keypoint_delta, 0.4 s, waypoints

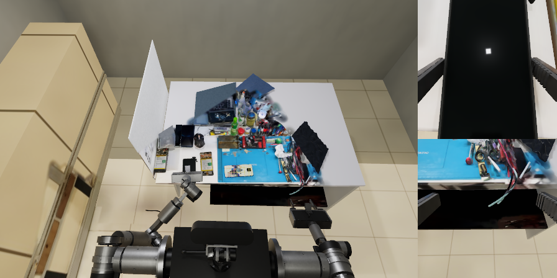R 439 1214 398, 4 61 79, 100 -3 -4, 92. L -135 1329 609, -3 83 56, 100 1 4, 78. Camera 1346, -1 84 54, 100 1 0

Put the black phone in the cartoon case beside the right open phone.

R500500500 L506502500457499499538500501
